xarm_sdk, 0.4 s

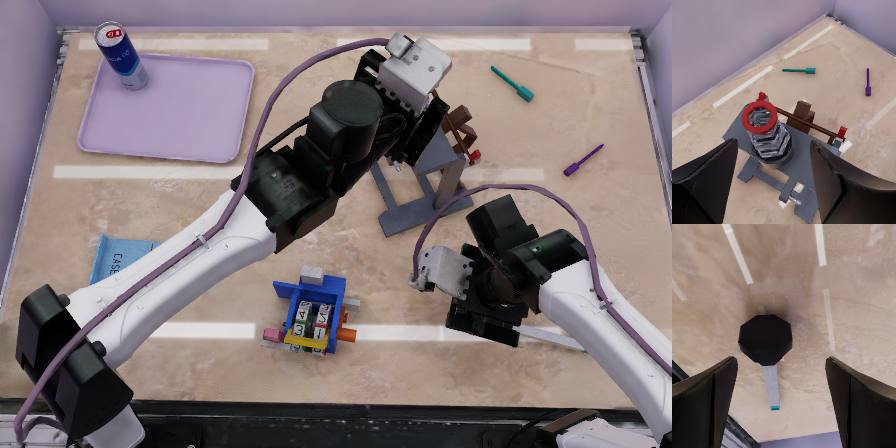R 206 -229 65, 7 12 -99, 97 -24 4, 71. L 409 -84 301, 78 -57 -24, -61 -79 -11, 57. Camera 1 -10 907, 37 3 -93, 2 -100 -2
right.set_servo_cartesian([206.0, -229.2, 64.7, 177.5, -7.6, 76.6])
right.set_gripper_position(707)
left.set_servo_cartesian([409.3, -84.1, 301.3, -155.5, -74.8, -61.4])
left.set_gripper_position(569)

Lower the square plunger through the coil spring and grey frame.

right.set_servo_cartesian([192.8, -231.7, 60.2, 180.1, -6.1, 76.7])
right.set_gripper_position(712)
left.set_servo_cartesian([409.3, -84.1, 301.2, -155.6, -74.7, -61.2])
left.set_gripper_position(568)
